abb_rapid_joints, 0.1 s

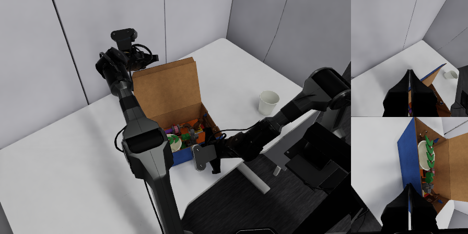R joints 74 109 -62 -57 43 41, 234 42 78, 62 15 -77, 76 -33 55, 0. L joints -14 126 -128 -42 59 34, 528 42 281, 44 -69 -57, -70 -66 27, 0. Camera -128 424 879, 51 -40 -76, -62 -79 0
T_ROB_R: MoveAbsJ [73.6,109.4,-62.1,-56.8,42.7,40.9], vmax, fine, tool0;
T_ROB_R: g_MoveTo 0.0;
T_ROB_L: MoveAbsJ [-14.2,125.7,-127.9,-41.8,58.9,33.6], vmax, fine, tool0;
T_ROB_L: g_MoveTo 0.0;

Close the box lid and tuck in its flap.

T_ROB_L: MoveAbsJ [-15.4,122.7,-119.3,-43.8,54.9,37.1], vmax, fine, tool0;
